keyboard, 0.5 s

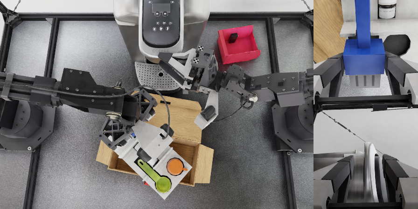R 4 518 251, -93 1 36, 0 -100 2, 33. L -73 636 119, 5 100 -3, -68 2 -74, 44. Camera 815, -2 96 27, 100 2 0

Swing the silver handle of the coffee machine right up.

R> d1 r39 w12 k18 q1 j2 x1 L> f1 x12
